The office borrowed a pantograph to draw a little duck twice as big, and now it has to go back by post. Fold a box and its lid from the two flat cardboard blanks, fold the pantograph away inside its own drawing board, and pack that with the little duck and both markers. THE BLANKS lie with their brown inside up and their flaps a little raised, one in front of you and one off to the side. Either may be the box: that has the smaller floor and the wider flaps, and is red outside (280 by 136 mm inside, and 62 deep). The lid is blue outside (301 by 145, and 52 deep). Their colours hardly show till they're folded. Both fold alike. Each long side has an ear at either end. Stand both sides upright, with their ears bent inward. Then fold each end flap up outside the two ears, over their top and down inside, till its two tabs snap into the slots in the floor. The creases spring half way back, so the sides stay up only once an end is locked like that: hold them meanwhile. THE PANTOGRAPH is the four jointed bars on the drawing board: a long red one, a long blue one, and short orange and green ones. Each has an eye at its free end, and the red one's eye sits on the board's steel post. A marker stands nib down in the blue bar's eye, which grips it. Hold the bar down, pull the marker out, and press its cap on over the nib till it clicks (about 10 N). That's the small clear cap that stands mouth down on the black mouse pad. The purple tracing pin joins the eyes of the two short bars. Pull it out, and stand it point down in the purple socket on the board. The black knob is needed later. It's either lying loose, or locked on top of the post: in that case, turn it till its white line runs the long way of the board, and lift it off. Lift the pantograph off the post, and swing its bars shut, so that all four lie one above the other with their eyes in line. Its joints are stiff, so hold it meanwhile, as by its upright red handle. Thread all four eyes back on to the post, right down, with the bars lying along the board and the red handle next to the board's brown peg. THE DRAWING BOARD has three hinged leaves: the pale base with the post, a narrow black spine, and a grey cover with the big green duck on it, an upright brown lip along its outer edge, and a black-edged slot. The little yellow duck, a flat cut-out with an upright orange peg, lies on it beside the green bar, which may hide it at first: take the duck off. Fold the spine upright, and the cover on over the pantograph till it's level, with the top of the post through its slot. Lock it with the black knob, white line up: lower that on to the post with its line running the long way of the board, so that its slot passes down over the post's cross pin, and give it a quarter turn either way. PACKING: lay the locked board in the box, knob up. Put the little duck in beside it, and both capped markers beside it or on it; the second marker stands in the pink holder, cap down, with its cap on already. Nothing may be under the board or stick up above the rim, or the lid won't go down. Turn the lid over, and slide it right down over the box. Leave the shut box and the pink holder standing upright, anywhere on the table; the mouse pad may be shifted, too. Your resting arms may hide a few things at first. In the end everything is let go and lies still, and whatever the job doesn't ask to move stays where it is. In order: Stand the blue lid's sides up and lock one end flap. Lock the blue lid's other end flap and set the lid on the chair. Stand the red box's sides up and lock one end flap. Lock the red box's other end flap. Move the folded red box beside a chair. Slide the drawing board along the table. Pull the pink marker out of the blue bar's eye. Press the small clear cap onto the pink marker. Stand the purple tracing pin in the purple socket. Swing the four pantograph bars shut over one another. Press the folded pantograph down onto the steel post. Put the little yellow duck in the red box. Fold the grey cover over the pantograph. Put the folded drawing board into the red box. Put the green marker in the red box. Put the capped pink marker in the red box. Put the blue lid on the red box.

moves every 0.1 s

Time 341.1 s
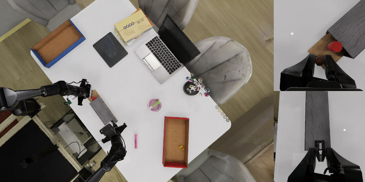C585 R467745221473586543581496559019 L430759270540591494484501401018

R498508496498500502490
R498509498498500502490
R499509498498500503490
R498509498498499503490
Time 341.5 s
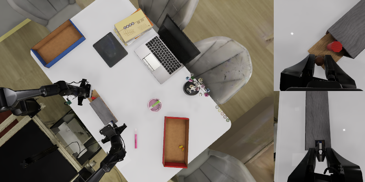C585 R467745221473586544581496558019 L430759270540591494484501401018

R498508498497499503490
R498508497497499503490
R498509497497499503490
R498509497497499503490
R498508497497499503490
R498509497497499503490
R498509497497499503490
R498509497497499503490
R498509497497499503490
R498508497497499503490
R498508498497499503490
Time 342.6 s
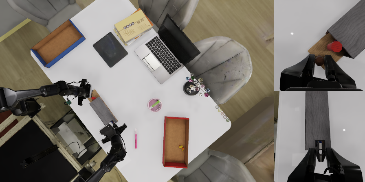C585 R467746221473586544581496558019 L430759270540591494484501401018

R498507498498499502490
R498506498498499502490
R498505498
R498505498
R498506498
R498505498
R498505498
R498506498498499502490
R498506498
R498505498
R498505498
R498505498
R498506498
R498505498
R498505498
